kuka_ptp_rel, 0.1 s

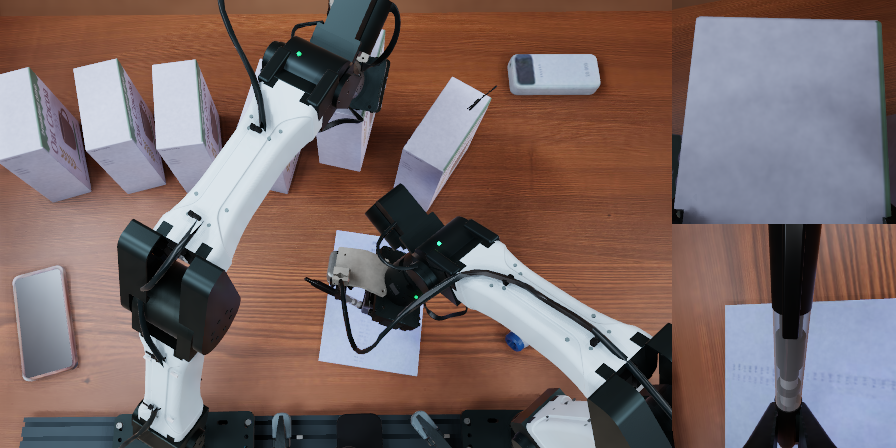R joints 39 88 53 -46 -25 -38, 177 -19 92, -15 42 -90, 96 -15 -23, 10. L joints -31 120 117 -54 -8 -13, 474 7 218, 54 -15 -83, -24 -97 1, 61. Camera 33 26 911, 31 0 -95, -1 -100 -1

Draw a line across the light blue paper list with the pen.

R: PTP_REL {A1 -1.17, A2 1.15, A3 -0.35, A4 1.19, A5 -4.23, A6 -5.95}
R: GRIP(0.0)
L: GRIP(19.6)
